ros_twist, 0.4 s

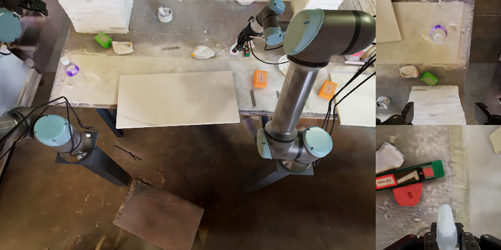R 593 -250 50, 5 41 -91, -99 15 1, 30. L 372 561 424, 48 0 -88, 0 100 0, 88. Camera -311 -25 1015, 41 1 -91, 4 -100 1

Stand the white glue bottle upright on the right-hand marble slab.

right_twist: {linear: {x: 0.000, y: 0.000, z: 0.039}, angular: {x: 0.00, y: 0.00, z: 0.00}}
right_gripper: {position: 0.000}
left_twist: {linear: {x: 0.000, y: 0.000, z: 0.000}, angular: {x: 0.00, y: 0.00, z: 0.00}}
left_gripper: {position: 0.088}
